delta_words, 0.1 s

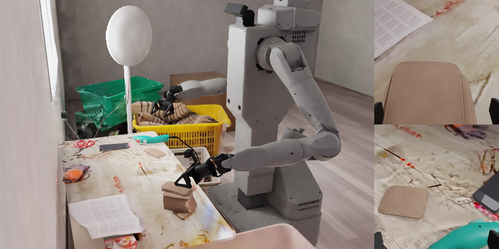R -169 738 2207, -46 42 -78, -86 -1 50, 89. L -23 784 1478, -79 50 34, 41 4 91, 89. Camera 919, 0 34 94, 100 0 0

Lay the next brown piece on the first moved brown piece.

R right 0 L left 2 down 6 near 3 cw 1 open 1
